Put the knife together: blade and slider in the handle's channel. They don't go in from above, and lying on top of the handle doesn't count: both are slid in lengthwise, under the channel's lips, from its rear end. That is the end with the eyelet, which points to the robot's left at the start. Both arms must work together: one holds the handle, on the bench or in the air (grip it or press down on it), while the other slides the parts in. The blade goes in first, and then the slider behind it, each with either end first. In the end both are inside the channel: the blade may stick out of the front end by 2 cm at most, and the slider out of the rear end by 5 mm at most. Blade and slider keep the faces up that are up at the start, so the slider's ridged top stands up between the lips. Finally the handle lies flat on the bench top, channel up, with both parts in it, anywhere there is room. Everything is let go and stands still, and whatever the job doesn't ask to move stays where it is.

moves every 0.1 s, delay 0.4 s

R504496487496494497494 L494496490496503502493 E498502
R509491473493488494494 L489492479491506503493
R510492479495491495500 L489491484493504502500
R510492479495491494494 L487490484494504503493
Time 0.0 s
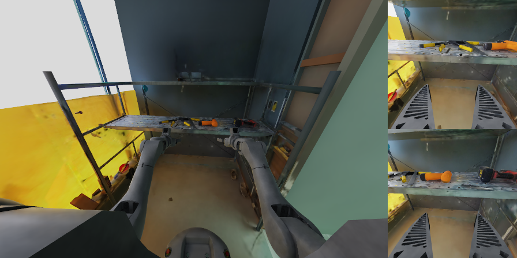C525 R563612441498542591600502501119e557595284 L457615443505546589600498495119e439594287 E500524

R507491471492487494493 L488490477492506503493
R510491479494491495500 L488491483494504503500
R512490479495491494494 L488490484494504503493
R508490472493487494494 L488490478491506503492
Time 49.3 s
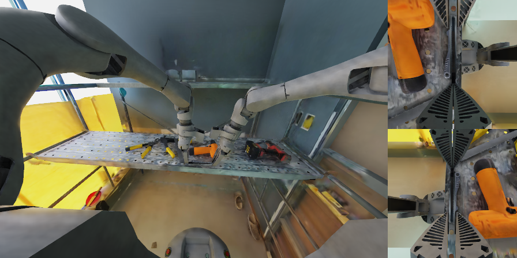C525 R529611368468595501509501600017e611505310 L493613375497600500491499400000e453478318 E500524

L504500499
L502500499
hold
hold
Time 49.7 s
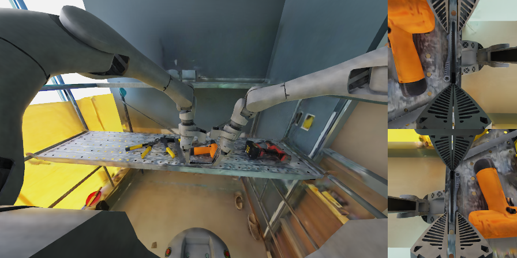C525 R529611368468595501509501600017e611505310 L496613375497600500491499400000e455478318 E500524

hold
R500501500 L497500500
R500502500 L494500500
R500502500500500500514 L489497501
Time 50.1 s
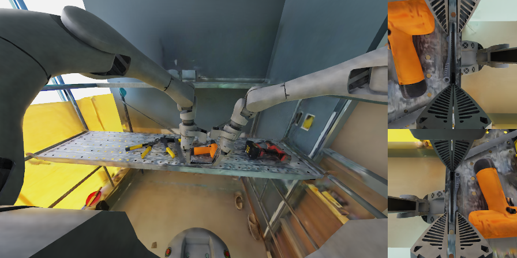C525 R529611368468595501509501600017e611505310 L496613375497600500491499400000e455478318 E500524

R500501500500500500514 L486494501
R500501500500500500513 L484487502
L484482502
R499493501 L486479503
R497485501 L487478503
R493478500 L490482503
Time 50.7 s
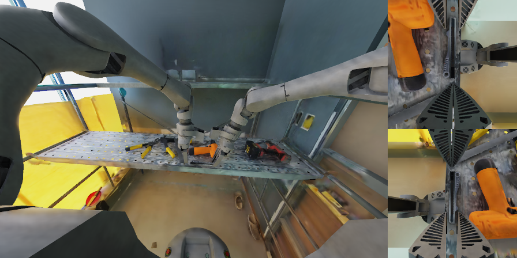C525 R529611368467595501509502600027e610505310 L492611375496600499492499400000e452477318 E500524

R492477500 L494486502
R494480500 L496490501
R495484500 L497492501e492498498
R495487499 L497494502e493499499
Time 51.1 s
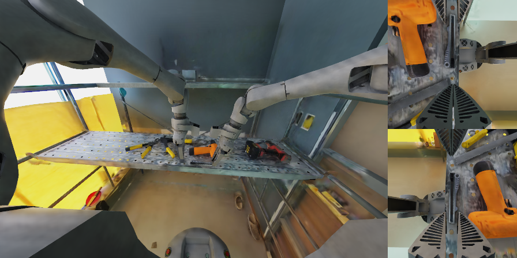C525 R529608369468595502509501600029e610504310 L486604375497600499492499400000e449473315 E500524

R496489499 L497497500
R497490499 L496498500
R496491499 L496497500
R496491499 L496496501
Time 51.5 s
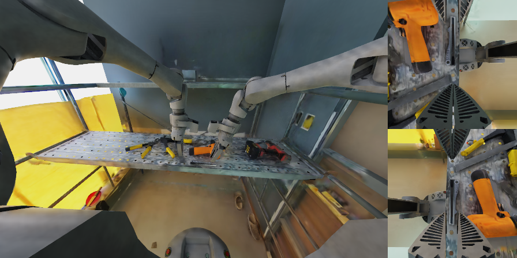C525 R526602369468595502508501600029e609501310 L485600376497600500491499400000e447471313 E500524

R496491499 L496496501
R497492499 L497497501
R498494499 L498498501
R499496499 L498499501
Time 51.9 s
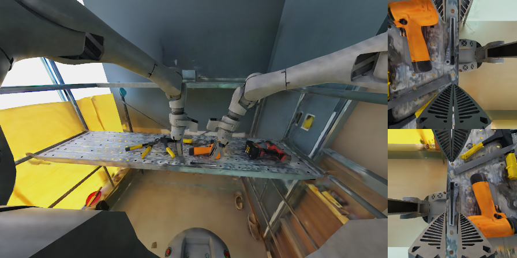C525 R525599369468595502508501600029e608499310 L485599375497600499491499400000e446471313 E500524

R499497499 L498499501
R499498499
R499498499
R499499499
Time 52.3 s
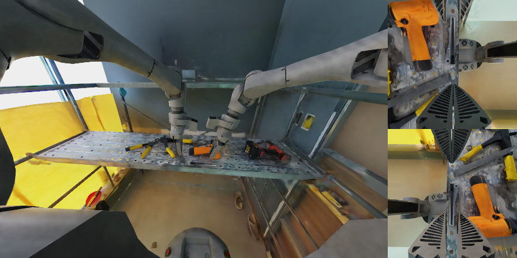C525 R525597369468595502508501600029e607499310 L484598376497600499492499400000e446471312 E500524

hold
hold
hold
hold
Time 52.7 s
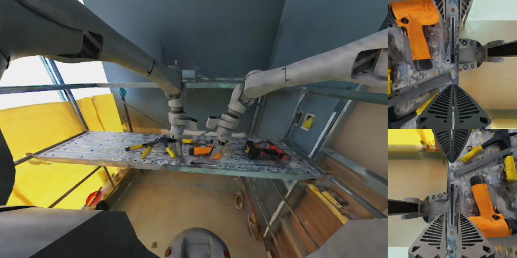C525 R525597369468595501509501600029e607499310 L484598376497600499491499400000e445471312 E500524

hold
hold
hold
hold
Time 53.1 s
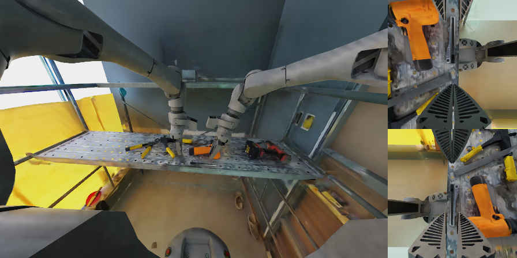C525 R524596369467595501509501600029e607498310 L484598376497600499491499400000e445471312 E500524

hold
hold
hold
hold
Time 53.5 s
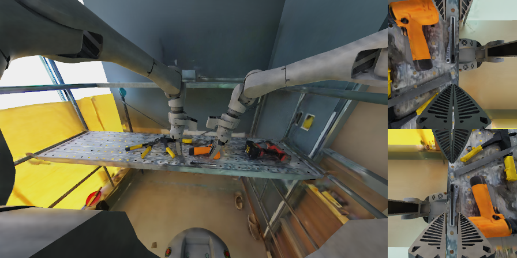C525 R524596369467595501509501600029e607498310 L484598376497600499491499400000e445471312 E500524

hold
hold
hold
hold
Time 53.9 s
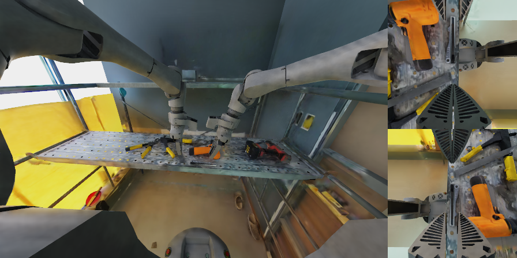C525 R524596369467595501509501600029e607498310 L484598376497600499491499400000e445471312 E500524

done
